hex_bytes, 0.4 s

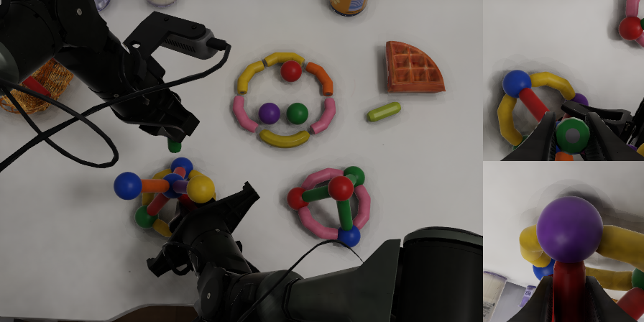R -75 755 224, -29 67 68, -78 24 -58, 17. L -90 642 289, 39 91 -9, 74 -37 -57, 17. Camera 805, -1 93 36, 100 1 0

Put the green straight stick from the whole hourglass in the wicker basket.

8008008008007FC7F6F447FE7A77FF83F7E2845FD1
